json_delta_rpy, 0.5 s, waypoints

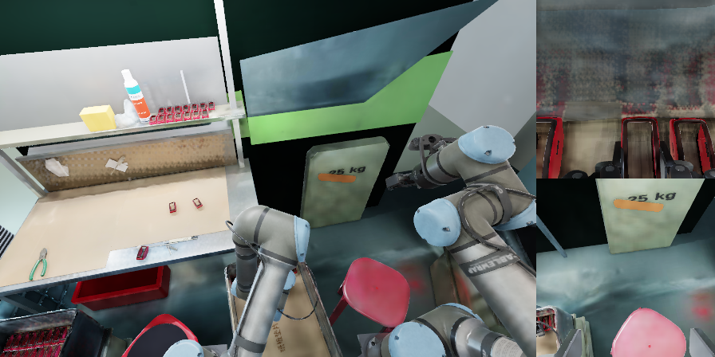R 380 -365 427, 49 -1 -87, -1 -100 1, 88. L 415 36 -213, 49 10 -87, 20 -98 0, 30. Camera -110 67 987, 71 -2 -71, -6 -100 -3

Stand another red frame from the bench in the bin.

{"left": {"position": {"x": 5.7, "y": -31.3, "z": -5.8}, "rotation": {"roll": 0.0, "pitch": -0.1, "yaw": -0.3}, "grip": 0.49}}
